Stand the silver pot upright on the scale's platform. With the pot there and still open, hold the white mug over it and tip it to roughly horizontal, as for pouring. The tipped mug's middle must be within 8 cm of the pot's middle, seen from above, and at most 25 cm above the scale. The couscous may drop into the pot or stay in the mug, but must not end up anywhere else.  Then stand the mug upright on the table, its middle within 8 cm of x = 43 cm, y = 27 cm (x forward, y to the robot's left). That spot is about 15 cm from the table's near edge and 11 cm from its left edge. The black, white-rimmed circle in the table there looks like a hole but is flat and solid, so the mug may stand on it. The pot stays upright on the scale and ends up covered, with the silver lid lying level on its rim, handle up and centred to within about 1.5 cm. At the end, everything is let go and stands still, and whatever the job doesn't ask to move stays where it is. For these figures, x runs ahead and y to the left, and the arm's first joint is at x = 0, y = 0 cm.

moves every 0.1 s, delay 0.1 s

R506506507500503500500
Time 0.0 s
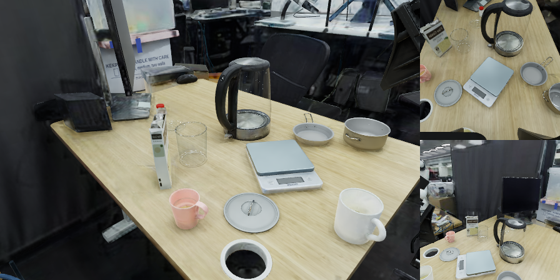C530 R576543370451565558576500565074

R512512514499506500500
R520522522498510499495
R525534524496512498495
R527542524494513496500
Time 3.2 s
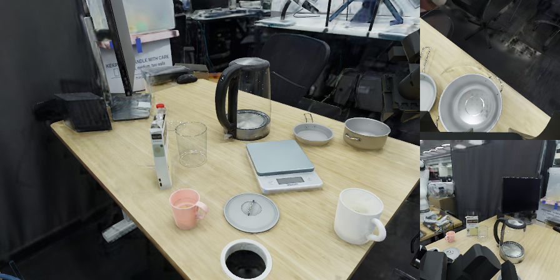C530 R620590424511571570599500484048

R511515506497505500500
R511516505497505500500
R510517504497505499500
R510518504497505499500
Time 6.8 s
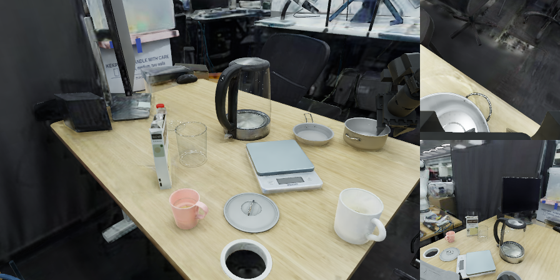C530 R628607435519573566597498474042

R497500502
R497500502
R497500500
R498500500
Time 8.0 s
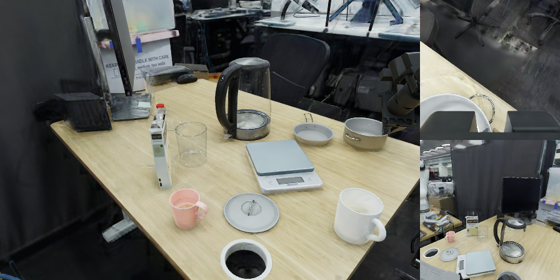C530 R627607436516572567597500477005

R500500499500500500496
hold
R500501499500501499496
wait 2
R503490499502500499496
R506480498504500499496
R508461496503500499496
R511441495
R510434499502501500496
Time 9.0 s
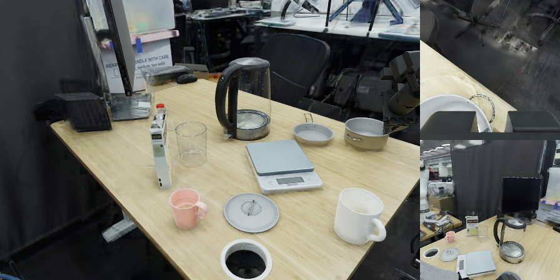C530 R627605434516574565598498478005

R506432509505501501496
R502444514507501502496
R500459510507500502496
R500470506506500502496
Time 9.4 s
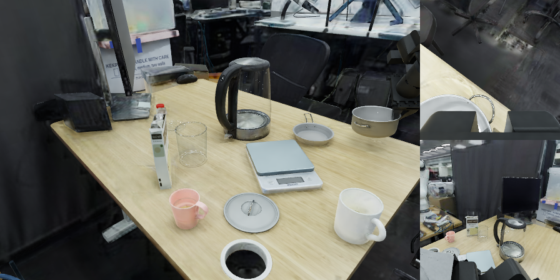C530 R629593435517575564597497477005

R501475503505500502496
R501475503505500501496
R502475503505500501496
R501477503505500501496
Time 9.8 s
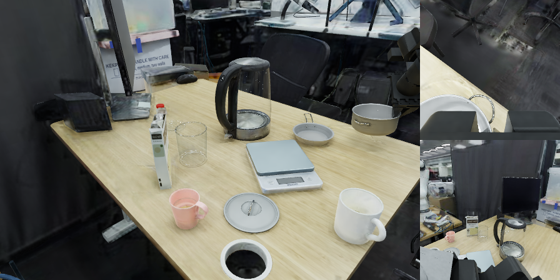C530 R629592434517574564597497477005

R501483503504500501496
R499492502
hold
R499502501
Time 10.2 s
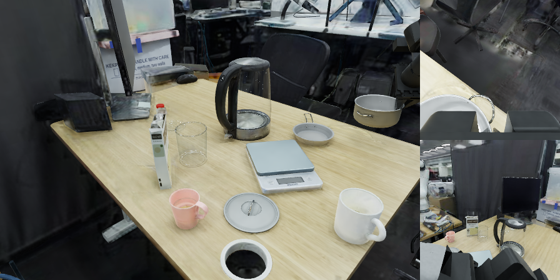C530 R630587435517572567597499477005

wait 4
R500502500
R500502500
R500503500
R500503499
R500503499
R500503499
R500503499
R500503499
R500503499
R500503499
R488503498499497500496
R477503496499494500496
R464502494499490500496
R452502492499486500496
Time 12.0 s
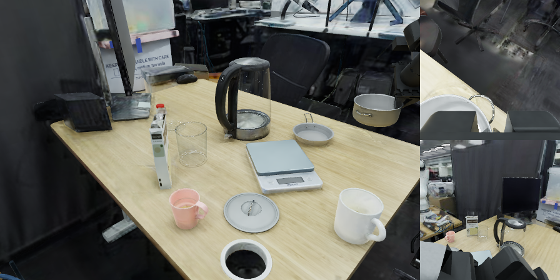C530 R627586436515572568598499479005

R445503490499484500496
R460502492499487500496
R463502491499488500496
R461502491500487500496
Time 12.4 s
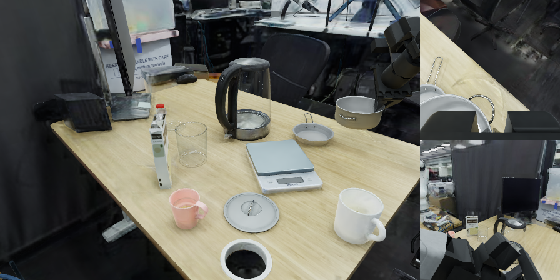C530 R614586434506572569600499492005

R455502490500486499496
R460502491500487500496
R458502491500487500496
R458502493500486500496
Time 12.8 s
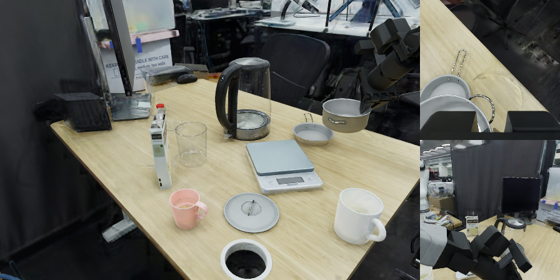C530 R603587432498573569600499504005

R453501493500485500496
R459501495500487500496
R458503494500487500496
R458505493499487499496
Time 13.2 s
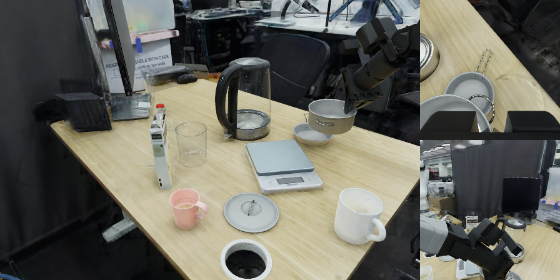C530 R591585431489572569599500516005

R453507492499485499496
R460506493499487499496
R459505492499487500496
R458505492499486499496
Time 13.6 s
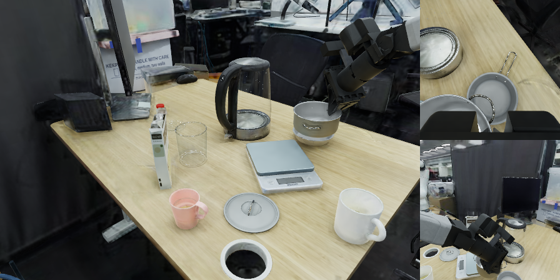C530 R578586429480572566595500530005

R452505492499485499496
R459506492499487499496
R459509491499487500496
R459511491499487500496
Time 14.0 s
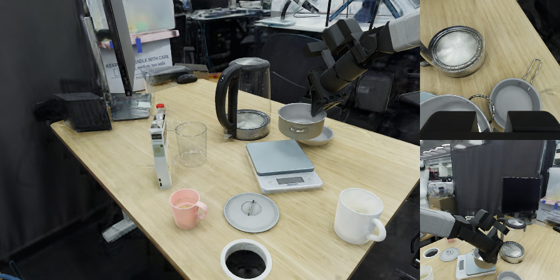C530 R566585428471572563591500541005

R457512491499486499496
R466511491499489499496
R474517491499491499496
R482521494499494499496
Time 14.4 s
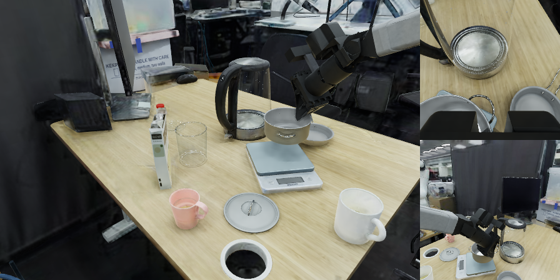C530 R557587426466572560587500550005

R485524496500495499496
R485524496500495500496
R486519493499495500496
R490520491498496499496
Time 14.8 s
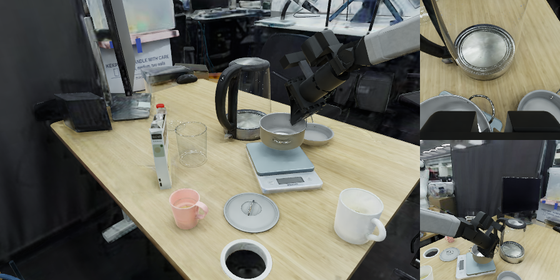C530 R554591427463571560585500552005

R492522491498497498496
R494524491498497498496
R495526490498497498496
R496527489497498498496
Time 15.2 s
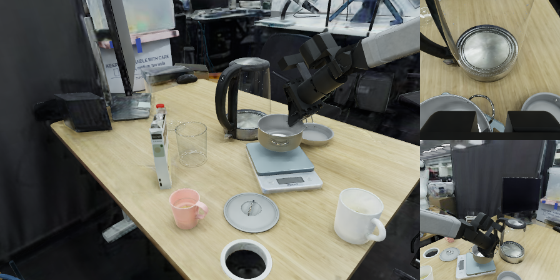C530 R553592428462570560585500553005

R497529488496498497496
R497527488496498497496
R497524488497498498496
R496521488497498498496
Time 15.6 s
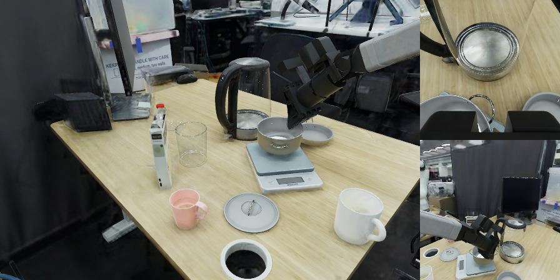C530 R553595428462570560585500553005

R497519488497498498496
R497518488497498498496
R496518488497498498496
R497516490497498498496
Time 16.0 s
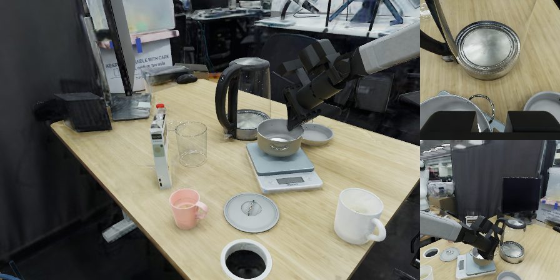C530 R553596427462571560584500554005

R498511494
R500505497
R501503499
R501503499
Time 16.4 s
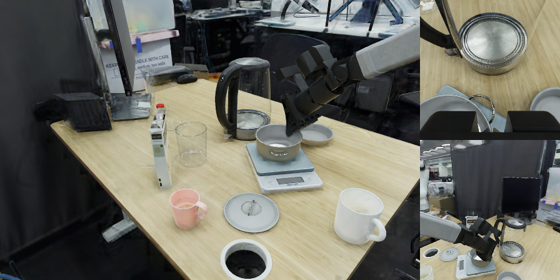C530 R551599425462572558584500555005

R501503499
R501503499
R501503499
R501502499
R501502499
R501502499
R501502500
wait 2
R501501500500500499528
R501501500500500499528
R501501500500500500523
hold
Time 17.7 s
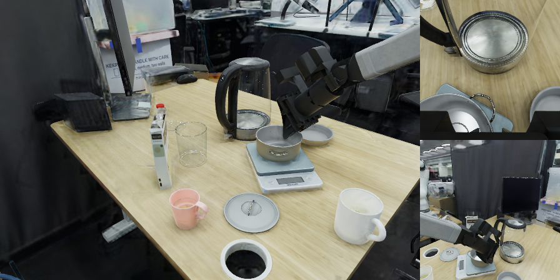C530 R552600425462573557583500555034

R500497501
R499496502
R499496502
R500485501502500501500
R501475499503500502500
R502459498505500503508
R503444496507500505508
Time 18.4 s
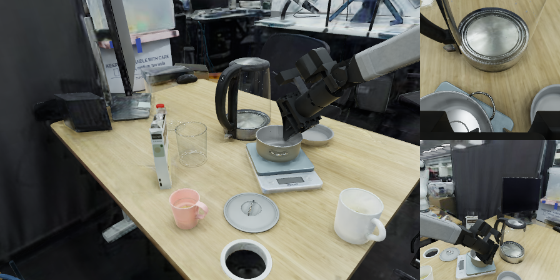C530 R552601424463574557583500555034

R502428493509501507510
R502422489511502507500
R504439476508504506500
R506461464505505504500
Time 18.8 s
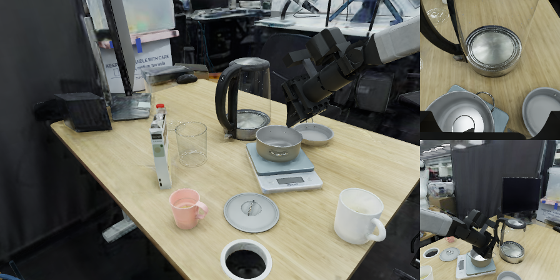C530 R553586421460569561583500555045

R508478458502507502500
R509484459501509502500
R509481462503510502500
R509476464504511504500
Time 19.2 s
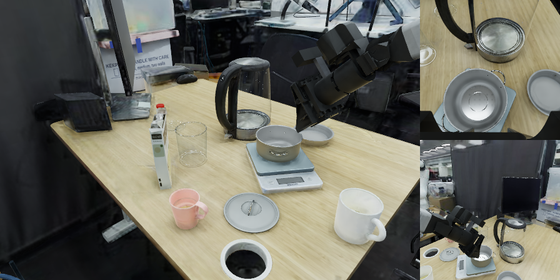C530 R556584403463571561585499553045

R507475478505509504500
R507476478504509504500
R509480473504510504500
R510482463503510503500
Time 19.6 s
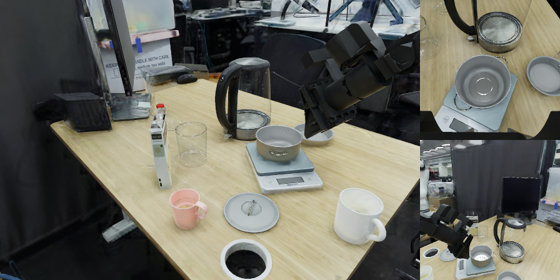C530 R558582395467570563587498548045

R506482474503509504500
R507482476503509504500
R510484472503510504500
R512486462502511503500
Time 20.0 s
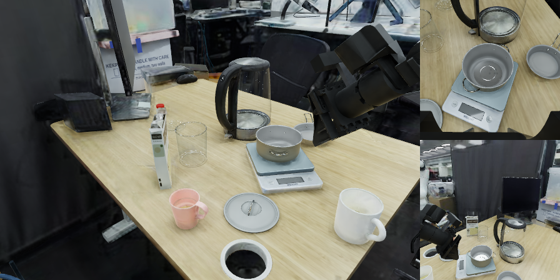C530 R559581382471570565590498543045

R508485474503509504500
R508484476503510504500
R510486472502511504500
R511487463502511503500
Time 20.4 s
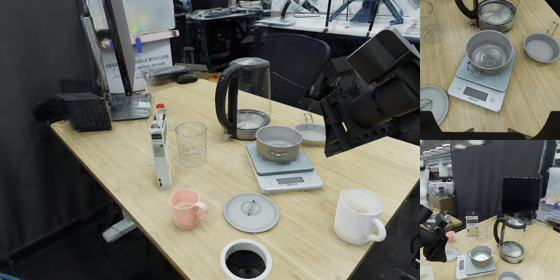C530 R561581372474570566592497539045

R507486476503509505500
R507485477504510506500
R509487473503511505500
R510488463502511504500
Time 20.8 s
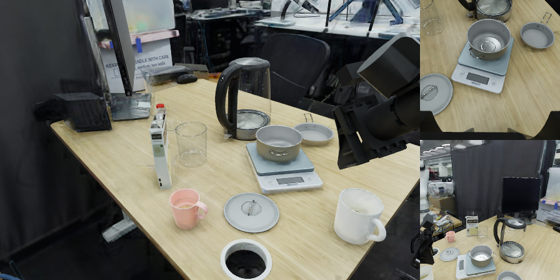C530 R563580361478571567594495535045

R506487477503510506500
R505488478503511507500
R508490473503511506500
R508492464503511506500
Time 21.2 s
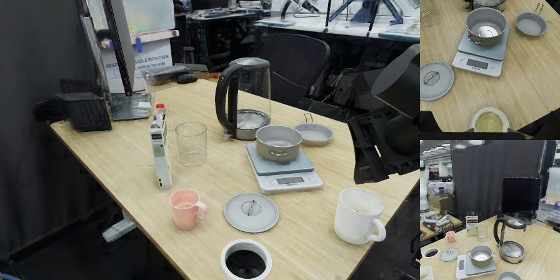C530 R566580349483571568595493530045

R503490477503510508500
R502497484503510510500
R503503487503509509500
R505508484502507506500
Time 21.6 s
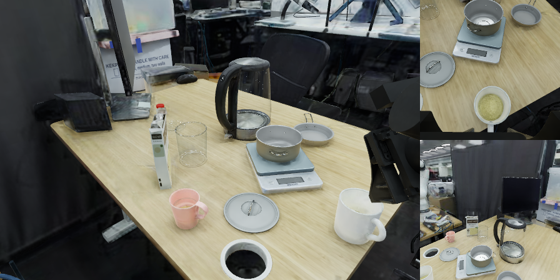C530 R567581339486571569597494525045

R504507486502506506500
R502506490502506505500
R502503494502505504500
R501504497501504503500
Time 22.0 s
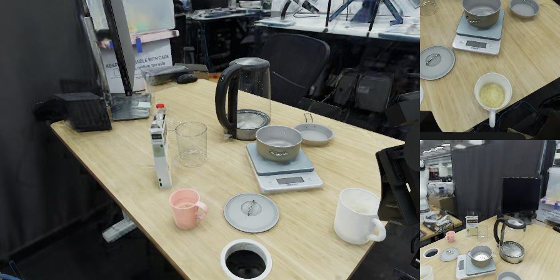C530 R568585334486570570597496523045

R502504499501504503500
R502506498501503502500
R500506498502502502500
R499505498502502503500
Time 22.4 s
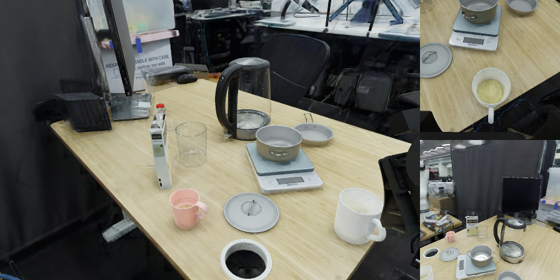C530 R569588332488570570598496521045

R499505498502502503500
R499502500501502503500
R498500501501502503500
R498497501501502503500
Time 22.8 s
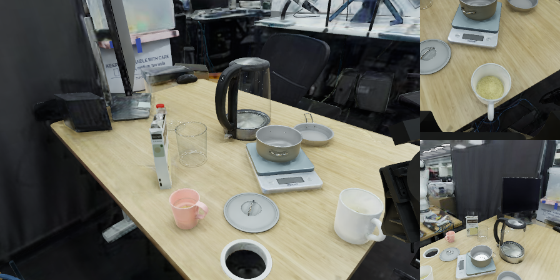C530 R570590332488570571598496521045

R498497501501502503500
R498497501501502503500
R498497502501501503500
R498497501
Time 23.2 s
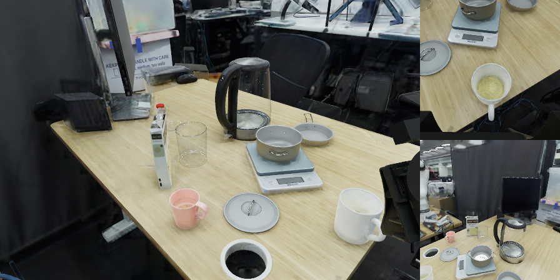C530 R569590332488570571598497520045

R499498501
R499497501
R499498500
R499498500
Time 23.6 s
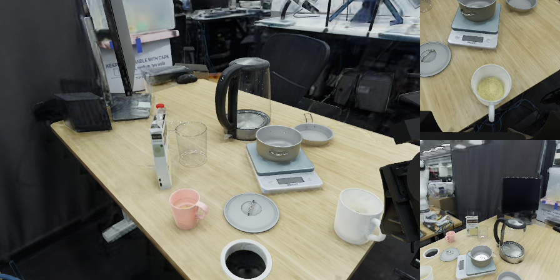C530 R569590332487569571598498520045

R499498500
R499498500
hold
hold
hold
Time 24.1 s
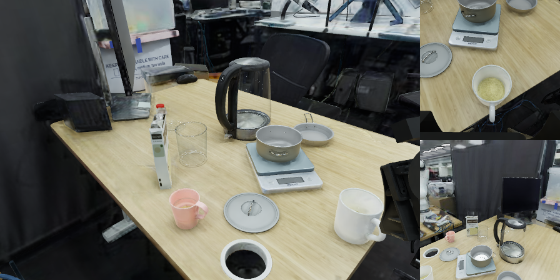C530 R569589332487569571598498520045

hold
R499506504
R499513509
R502520513
R506524516500500495500
R508523513499500493500
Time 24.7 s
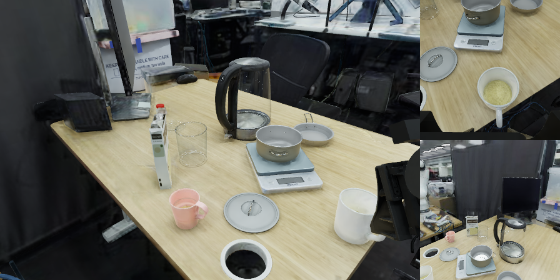C530 R566592334482567572598505520045

R508522511499499492500
R506519509498499493500
R505519508498499494500
R506517507497499494500
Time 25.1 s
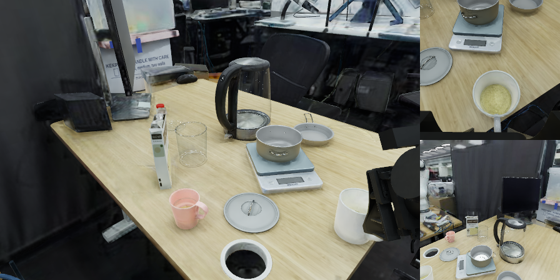C530 R566596338483566573598503519045

R506517506497499494495
R506516506497500494495
R505517505497500495500
R505517505497499495500
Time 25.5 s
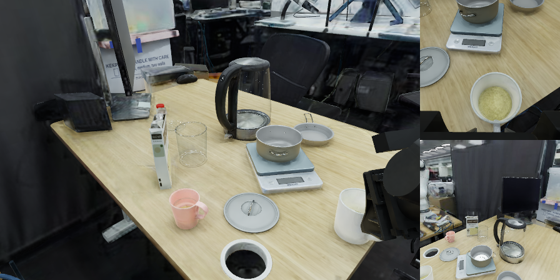C530 R566598340484566573598502519040

R505514503497499495500
R506512502497499495500
R506511501497500495500
R506510501498500496500
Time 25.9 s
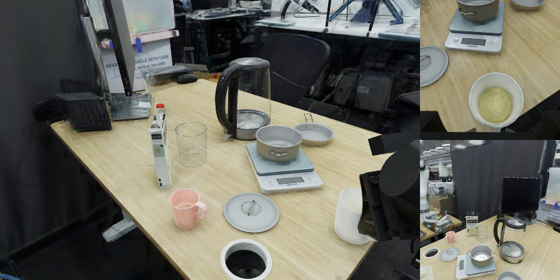C530 R566599340484567573598502520040

R506510501498500496500
R506509501498500496500
R504508501498500497500
R502505500
